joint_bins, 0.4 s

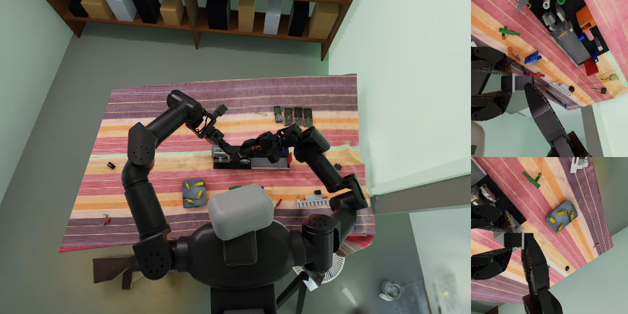R joints -32 -43 30 -112 2 -12 76, 400 -39 294, 0 76 -65, 62 51 60, 25. L joints -103 22 -112 -66 112 74 -46, 380 -2 291, -48 -64 -60, -41 -44 80, 23. Camera 66 0 1286, 30 0 -96, -5 -100 -2

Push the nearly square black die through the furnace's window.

128 128 128 128 128 128 128 0 128 128 128 128 129 128 129 91
